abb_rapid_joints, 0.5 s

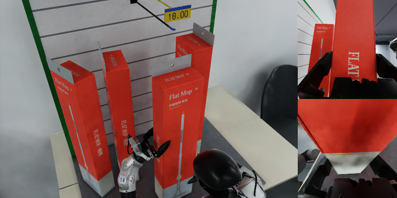R joints -41 -39 22 14 32 5 74, 273 -32 106, -3 97 -26, 100 3 -2, 74. L joints -55 48 5 -7 -90 26 -45, 266 74 412, 5 -79 62, -100 -5 1, 82. Camera -360 359 1104, 74 -28 -61, -38 -93 -3
T_ROB_R: MoveAbsJ [-41.4,-38.5,22.3,13.8,32.0,5.2,74.0], vmax, fine, tool0;
T_ROB_R: g_MoveTo 74.4;
T_ROB_L: MoveAbsJ [-54.6,47.6,5.2,-7.2,-90.4,26.0,-44.9], vmax, fine, tool0;
T_ROB_L: g_MoveTo 81.8;

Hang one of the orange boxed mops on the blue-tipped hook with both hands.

T_ROB_R: g_MoveTo 58.7;
T_ROB_L: MoveAbsJ [-54.3,47.5,5.0,-7.7,-90.2,26.0,-44.6], vmax, fine, tool0;
T_ROB_L: g_MoveTo 79.7;
